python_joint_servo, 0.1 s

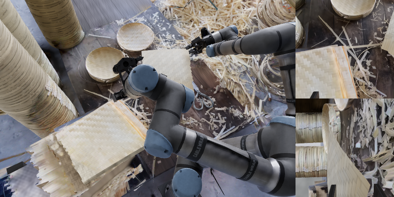R joints -99 -143 -86 -38 165 3, 711 -236 77, 17 95 -26, -5 -26 -96, 49. L joints -44 -54 -111 -86 69 41, 374 308 427, 47 -3 -88, 0 -100 3, 88. Camera -120 488 1216, 47 -25 -85, -47 -88 0
right.servo_j([-1.728, -2.494, -1.504, -0.661, 2.879, 0.056])
right.gripper.move(0.049)
left.servo_j([-0.771, -0.935, -1.936, -1.506, 1.211, 0.723])
left.gripper.move(0.088)

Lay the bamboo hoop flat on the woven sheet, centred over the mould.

right.servo_j([-1.746, -2.484, -1.496, -0.744, 2.879, -0.012])
right.gripper.move(0.050)
